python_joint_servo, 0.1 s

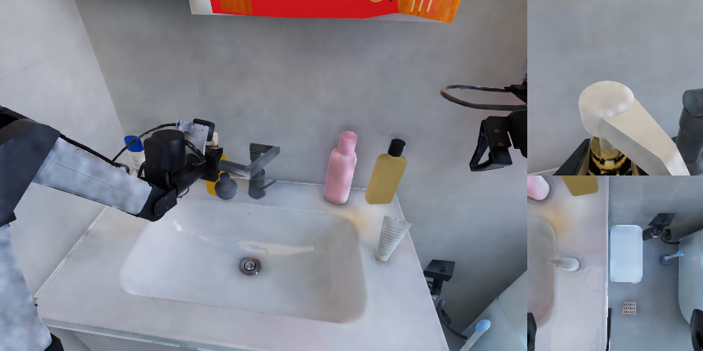R joints -13 78 97 -84 -5 -11, 278 -360 307, 44 -1 -90, -2 -100 0, 98. L joints -20 104 47 46 -5 -1, 478 148 167, 95 -26 -19, -27 -96 0, 24. Camera -79 -21 554, 77 7 -63, 8 -100 0
right.servo_j([-0.232, 1.364, 1.698, -1.458, -0.090, -0.193])
right.gripper.move(0.098)
left.servo_j([-0.351, 1.812, 0.819, 0.805, -0.082, -0.016])
left.gripper.move(0.024)

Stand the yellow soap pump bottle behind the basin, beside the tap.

left.servo_j([-0.344, 1.986, 1.056, 0.869, -0.029, -0.008])
left.gripper.move(0.013)
